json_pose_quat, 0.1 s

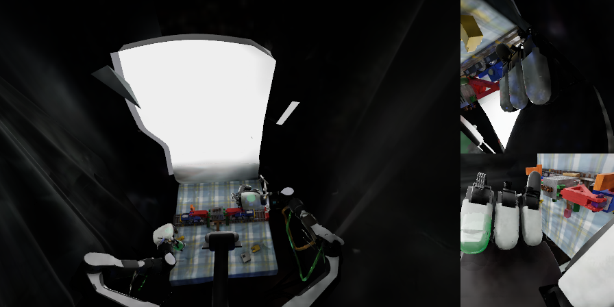R 548 -98 167, 36 27 -89, 27 -95 -18, 90, tips 47 137 67, 57 20 76, 27 85 -6, 44 78 -15, 57 75 -29. L 378 231 39, 40 -63 -66, 85 53 1, 59, tips 36 -115 74, 41 -33 82, 19 -77 4, 34 -75 -9, 48 -74 -22. Camera -47 -45 1183, 64 0 -77, -3 -100 -3
{"right": {"position": [0.548, -0.098, 0.167], "rotation": [0.117, -0.966, -0.113, -0.200], "gripper": 0.090, "thumb": [0.047, 0.137, 0.067], "index": [0.057, 0.020, 0.076], "middle": [0.027, 0.085, -0.006], "ring": [0.044, 0.078, -0.015], "little": [0.057, 0.075, -0.029]}, "left": {"position": [0.378, 0.231, 0.039], "rotation": [0.361, 0.446, 0.795, -0.195], "gripper": 0.059, "thumb": [0.036, -0.115, 0.074], "index": [0.041, -0.033, 0.082], "middle": [0.019, -0.077, 0.004], "ring": [0.034, -0.075, -0.009], "little": [0.048, -0.074, -0.022]}}

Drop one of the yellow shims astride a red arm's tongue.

{"right": {"position": [0.548, -0.097, 0.167], "gripper": 0.095, "thumb": [0.048, 0.137, 0.067]}, "left": {"position": [0.378, 0.235, 0.036], "rotation": [0.366, 0.439, 0.795, -0.202], "gripper": 0.065}}
